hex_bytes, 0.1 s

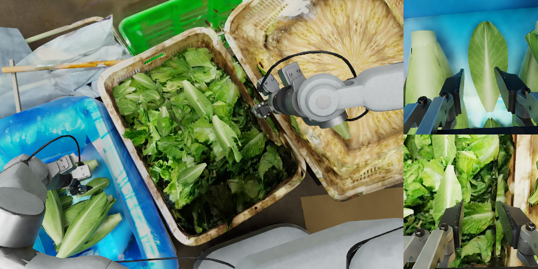R 164 843 352, -22 93 30, 84 3 53, 39. L -387 1068 165, 16 99 7, 44 -1 -90, 34. Camera 1378, 0 95 30, 100 0 0

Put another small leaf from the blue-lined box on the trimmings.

8008008008008008009AD8027FD8287FA8047FCAB7
